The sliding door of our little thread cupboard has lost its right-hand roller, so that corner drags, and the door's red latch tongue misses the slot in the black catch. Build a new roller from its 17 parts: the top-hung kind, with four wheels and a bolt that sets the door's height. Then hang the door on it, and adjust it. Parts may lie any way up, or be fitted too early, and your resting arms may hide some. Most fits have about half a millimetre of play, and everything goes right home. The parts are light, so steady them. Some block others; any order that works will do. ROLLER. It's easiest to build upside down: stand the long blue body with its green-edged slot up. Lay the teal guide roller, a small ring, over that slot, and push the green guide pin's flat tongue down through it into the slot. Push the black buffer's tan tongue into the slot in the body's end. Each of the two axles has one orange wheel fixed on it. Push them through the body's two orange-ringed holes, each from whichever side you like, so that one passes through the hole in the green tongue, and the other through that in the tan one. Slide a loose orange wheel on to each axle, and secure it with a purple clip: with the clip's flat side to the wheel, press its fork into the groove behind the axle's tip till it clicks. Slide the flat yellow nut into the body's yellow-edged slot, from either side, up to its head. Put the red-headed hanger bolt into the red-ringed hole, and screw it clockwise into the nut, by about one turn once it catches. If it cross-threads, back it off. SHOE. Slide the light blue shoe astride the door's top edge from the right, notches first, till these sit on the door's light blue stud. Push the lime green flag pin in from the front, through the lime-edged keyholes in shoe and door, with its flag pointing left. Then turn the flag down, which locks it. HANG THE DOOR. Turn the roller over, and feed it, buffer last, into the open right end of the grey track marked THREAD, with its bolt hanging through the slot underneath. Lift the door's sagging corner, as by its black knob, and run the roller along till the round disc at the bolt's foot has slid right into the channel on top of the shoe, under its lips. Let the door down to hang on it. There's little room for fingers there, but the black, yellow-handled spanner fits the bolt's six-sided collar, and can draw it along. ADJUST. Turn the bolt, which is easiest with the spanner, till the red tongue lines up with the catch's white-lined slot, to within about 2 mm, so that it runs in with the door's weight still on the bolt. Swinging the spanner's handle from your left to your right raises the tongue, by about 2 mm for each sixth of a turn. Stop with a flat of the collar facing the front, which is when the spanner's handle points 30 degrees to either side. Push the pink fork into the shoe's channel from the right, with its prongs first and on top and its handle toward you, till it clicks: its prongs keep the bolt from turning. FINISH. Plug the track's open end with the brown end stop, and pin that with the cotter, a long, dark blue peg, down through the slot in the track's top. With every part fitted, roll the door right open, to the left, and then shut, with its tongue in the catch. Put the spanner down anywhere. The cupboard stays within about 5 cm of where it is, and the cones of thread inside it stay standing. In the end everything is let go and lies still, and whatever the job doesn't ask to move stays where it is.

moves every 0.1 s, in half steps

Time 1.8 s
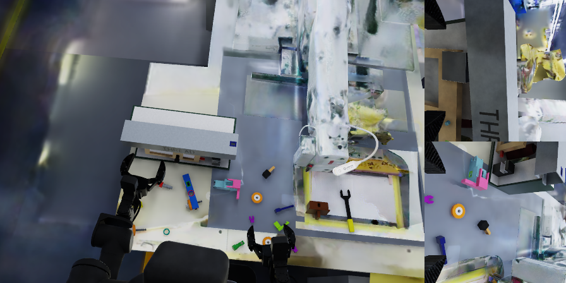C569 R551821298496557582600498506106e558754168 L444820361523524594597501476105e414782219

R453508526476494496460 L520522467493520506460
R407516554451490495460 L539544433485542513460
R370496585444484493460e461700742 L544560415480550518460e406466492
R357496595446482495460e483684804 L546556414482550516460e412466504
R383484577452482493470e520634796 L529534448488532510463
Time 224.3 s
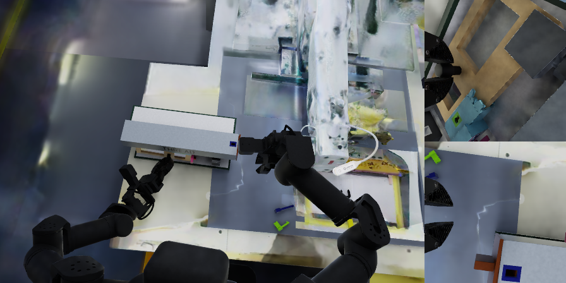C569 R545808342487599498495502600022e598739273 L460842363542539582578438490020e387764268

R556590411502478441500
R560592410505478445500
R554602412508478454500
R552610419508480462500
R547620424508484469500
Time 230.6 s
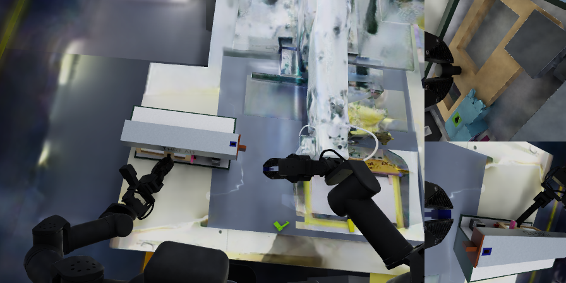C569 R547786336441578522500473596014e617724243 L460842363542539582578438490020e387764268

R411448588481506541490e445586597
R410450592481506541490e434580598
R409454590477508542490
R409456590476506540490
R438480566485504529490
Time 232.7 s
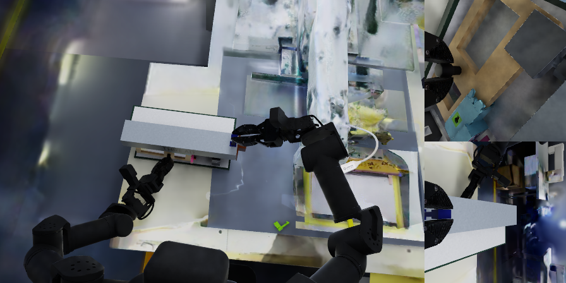C569 R520780362413548510511500599014e594745272 L460842363542539582578438490020e387764268

R499510496
R499506496
R499506496
R499506496
R499506496
R499504496
R499504496
R499504498
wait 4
R499508498
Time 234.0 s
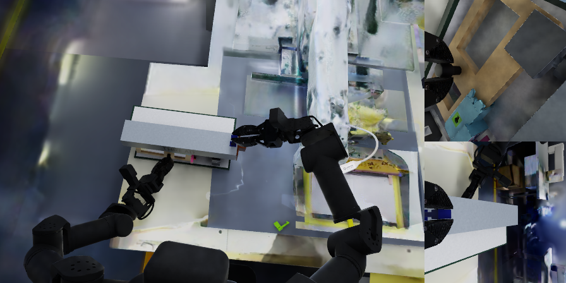C569 R520781362413548509511500599014e594746272 L460842363542539582578438490020e387764268

R499518498
R499524498
R500524500
R500524500
R500528500
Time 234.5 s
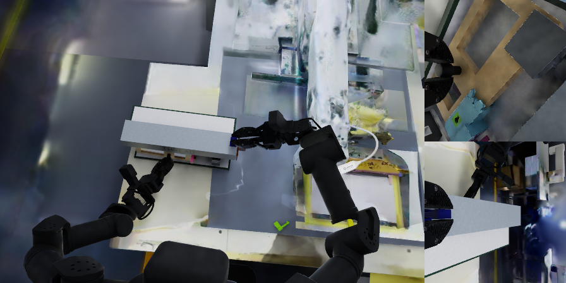C569 R519785362413548509510500599014e593747272 L460842363542539582578438490020e387764268

R500530500
R500528500
R499518498
R499516498
R499518498
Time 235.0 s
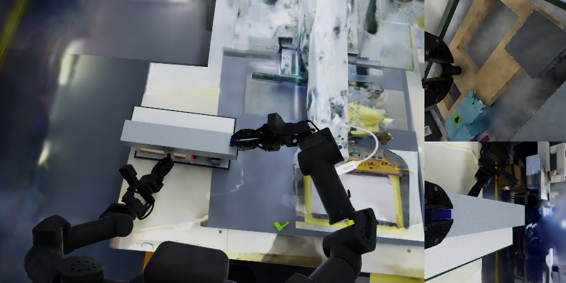C569 R519790362413548509511500599014e591749272 L460842363542539582578438490020e387764268

R499520498
R499518498
R499518498
R499520498
R499514498
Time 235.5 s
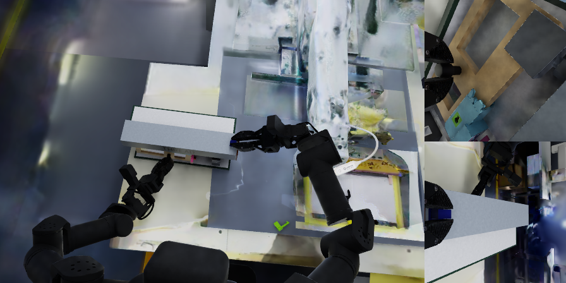C569 R519793363413548509511500599014e590750272 L460842363542539582578438490020e387764268

R499508498
hold
hold
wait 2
R499502498500500500514
R499502498500500500509
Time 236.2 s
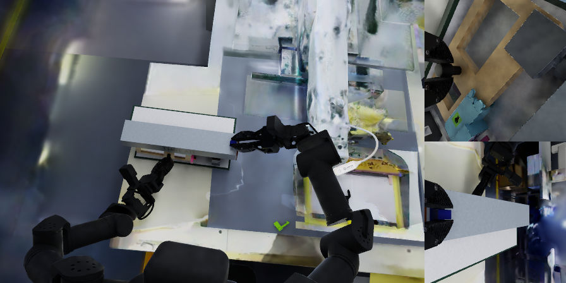C569 R519794362413548509510500599019e590750272 L460842363542539582578438490020e387764268

R500500500500500500507
R503500503
R504500505
R504500505
R529488498501500498500
R555476488503498497500
R555494445515484481500
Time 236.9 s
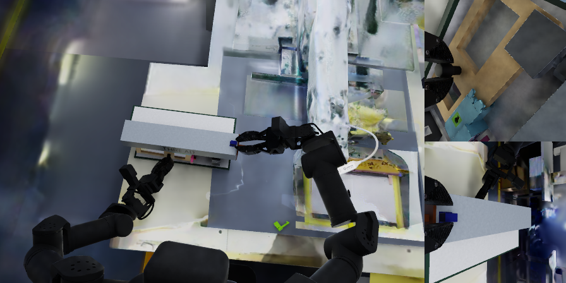C569 R525793359414551508508498600024e594748270 L460842363542539582578438490020e387764268

R539520404526470468500
R527548392527466463500
R535564396524468462500
R544572406521472463500
R547574412517476464500
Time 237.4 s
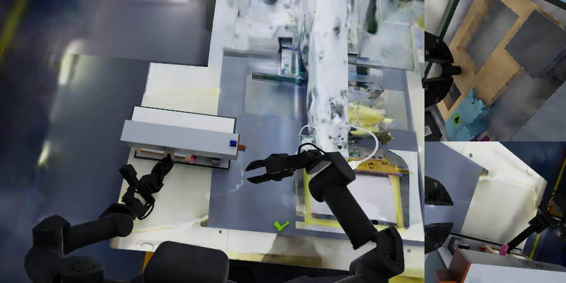C569 R534806337433574501480480596024e606743256 L460842363542539582578438490020e387764268

R555574416514478463500
R559570415512480461500e527482449
R562570420509482460500e522484452
R560572425507484460500
R561576429505484461500
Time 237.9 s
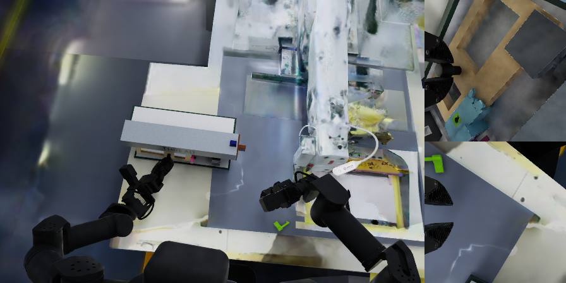C569 R553829315468595501455484588024e612739244 L460842363542539582578438490020e387764268

R559582429502486462500
R559584431500488463500
R560586433500488463500
R543566448499492473500
R524544462499496484500
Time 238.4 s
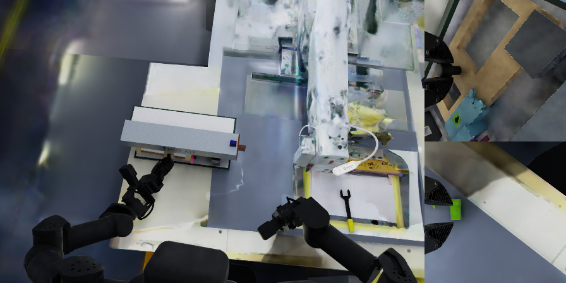C569 R567848301497600500445498583024e612741240 L460842363542539582578438490020e387764268

R509518487500498494500
R499504496
R495496505
R496494507
R496494507
R496494507
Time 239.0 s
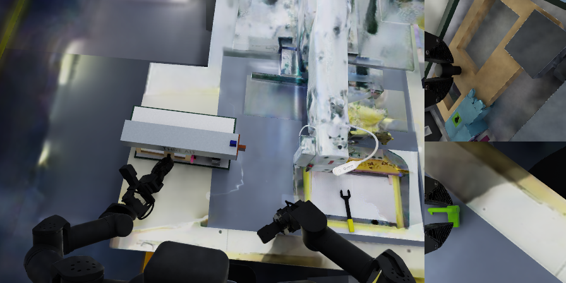C569 R568850299500600500444501583024e612742240 L460842363542539582578438490020e387764268

R498496507
R499498504
hold
hold
hold
R499514502499498502530
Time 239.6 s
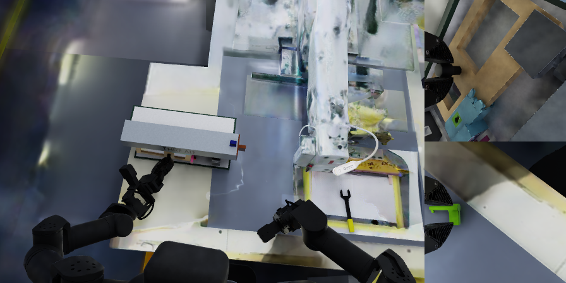C569 R568850299499600500444500583027e612742240 L460842363542539582578438490020e387764268

R499526502499498502530
R501524502499500502524
R501522496498500501509
R503522495
R501520496
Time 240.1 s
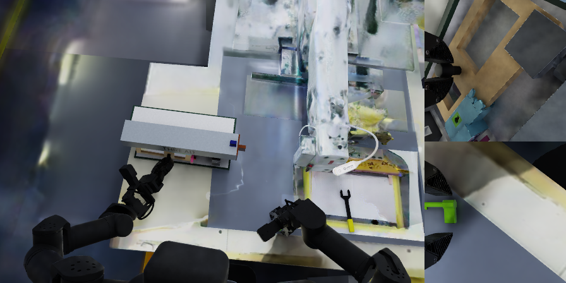C569 R568855300498600499443499582053e610744241 L460842363542539582578438490020e387764268

R500512494
R501512496
R501516496
R500518494
R500516494
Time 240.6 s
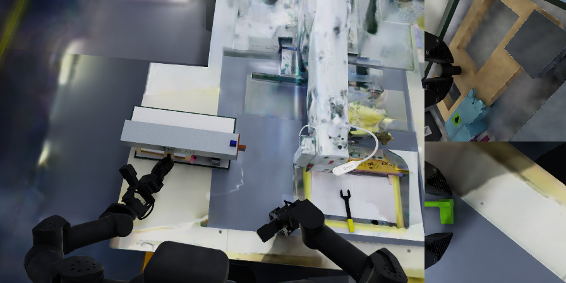C569 R568858300498600499443499582053e609746242 L460842363542539582578438490020e387764268

R500510494
R501506496
R501504496
R501504496
R501502496
R501502496
R501502496
hold
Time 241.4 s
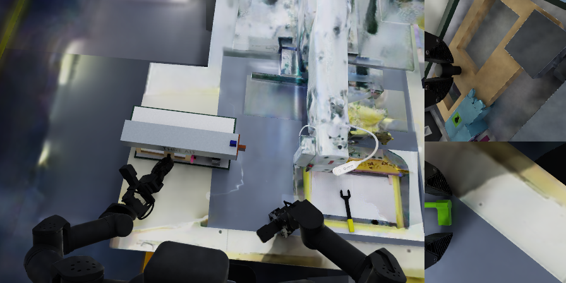C569 R568859300498600499443500582053e609746242 L460842363542539582578438490020e387764268

hold
hold
hold
R500500500500500500460 L500500500500500500514
R500500500500500500460 L500500500500500500513
R500500500500500500460 L500500500500500500511
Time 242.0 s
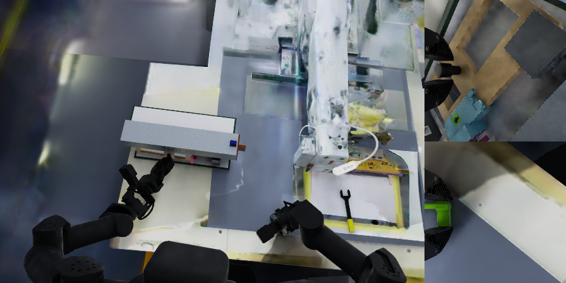C569 R568859300498600499443500582036e609746242 L460842363542539582578438490029e387764268

R500500500500500500465 L500500500500500500505
R500500500500500500465
R500500500500500500465
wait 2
R496470501 L488488474
R491440505 L476478451
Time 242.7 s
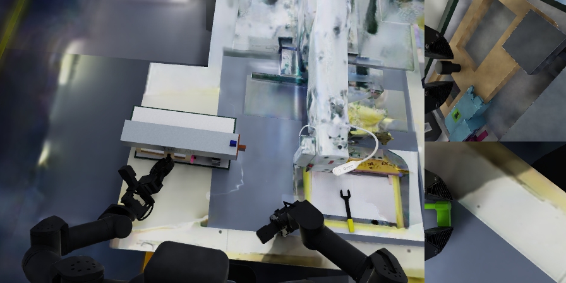C569 R567856299498600498443501582036e609746242 L458840361542539582577437490032e386763267

R454438528504496505490 L489482441517510524500
R416452549507494510490 L515488442537520548500
R394466551506494513490 L536496446544528560500
R398472550506494513490 L539502455548528565500
R402476551505494511490 L542500465550528567500
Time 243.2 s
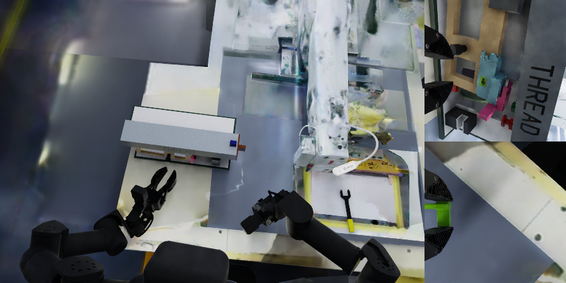C569 R546847308490599501439493579036e605750247 L464836348543527586590488459032e385763266

R404478550505496511490 L542500465550528565500
R404476550505496511490e454542534 L541498468550528565500
R406476548505496511490e452542535 L543496467550530567500
R402478549505496511490 L544494466550530567500
R403478546505494511490 L544490466552528564500
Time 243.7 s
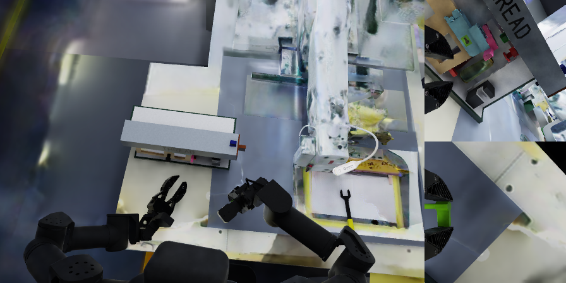C569 R522842319481598505437484576036e594759257 L474835340552516584563560450032e387762272

R404476548505494511490 L546492466552528564500
R407478545503494510490 L550492463550530565500
R409480545503494510490 L548490463550530565500
R411480544505494509490 L547492462550530565500
R433484534504496507490 L547494460550530565500
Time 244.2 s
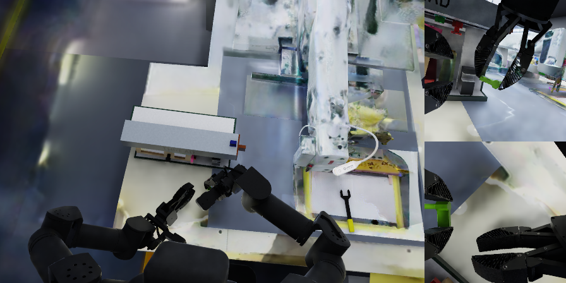C569 R500837330472596507435476572036e581763267 L485834331564514575502598480032e390760278

R451488524504498505490 L547494460550530565500
R479494512 L535494469539522549500
R491496505 L524496476526516532500
L511502487511508516500
L505500495
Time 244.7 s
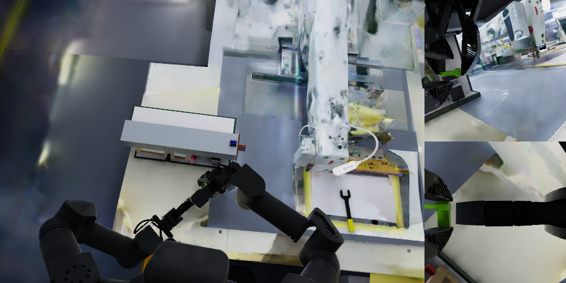C569 R495836332470595507435474571036e578764269 L491833326570517569470595506032e397760283

hold
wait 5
L508504506497500490500
L514508513495500483500
L516508518497498488500
L513506517
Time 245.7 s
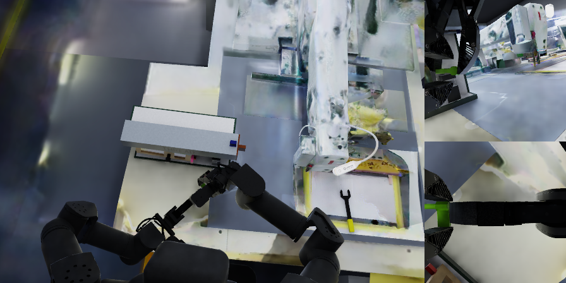C569 R495836332470595508435474571036e577764269 L493834328571514569477597504032e398761283

L514502513
L507502509
L507502509
L509502510
L512502511
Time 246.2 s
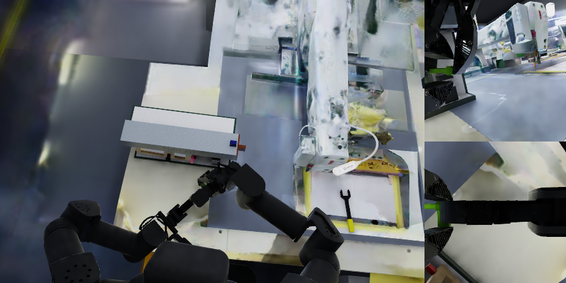C569 R495836332470595508435474571036e577764269 L496835330571514569477597504032e400762283

L510500512
L505500509
L502500506
hold
hold
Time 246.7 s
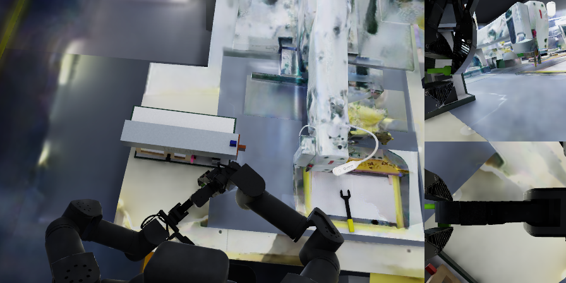C569 R495836332470595508435474571036e577764269 L497835331571514569477597504032e401762284

hold
L501498502499500498468
L500500500500500500468
L500500500500500500477
L500498500500500500487
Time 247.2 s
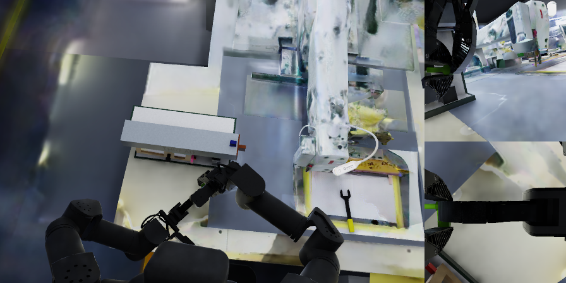C569 R495835332470595508435474571036e577764269 L497835331571514569477597504013e401762284

L500498500500500500487
L502498499500500500487
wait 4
R502502499498500501515
R500502500498500501515
R501500502500500500514
R498498501500498500506 L496502501
L496502501
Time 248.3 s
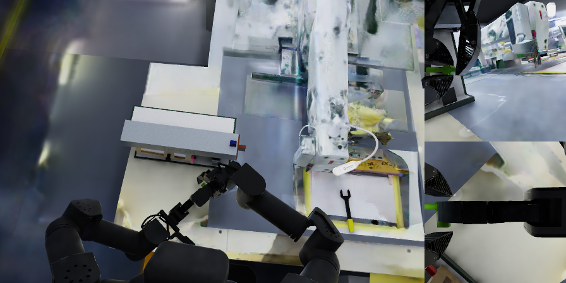C569 R496836332471595507435474571050e578763269 L498834331571514569478597504013e401762284

hold
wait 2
R508472498
R517442495
R526446511500524515500 L467494524505476495490
R527468521496546530500 L432488546509452489490
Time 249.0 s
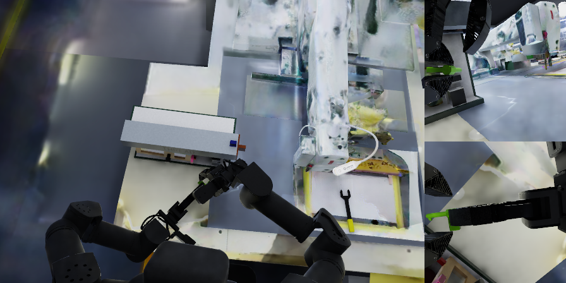C569 R498827333464593509444471578050e581763266 L492833335563510577480598504014e401764281

R531504520491560540500 L419490550509442489490
R526520524488566545500 L421490550507442490490
R529530523485570544500 L422486554509442487490
R529530523485570544500 L418488555509442487490
R527528521488570545500 L445494553505460490490
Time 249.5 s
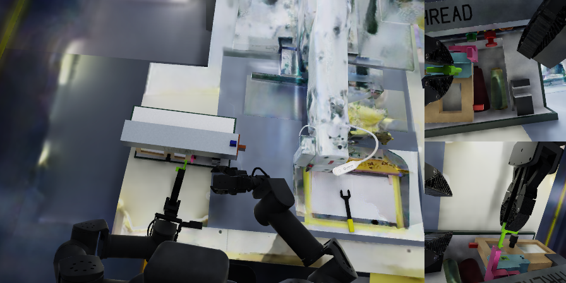C569 R503831340441575530510470595050e583771248 L473830349520498598487599504014e407775270

R523528523488568545500 L473498549503478495490
R527530521486568546500 L490498530502492499490
R528530525486570546500 L501498510
R529532523486570546500e420540423
R529532521486570546500
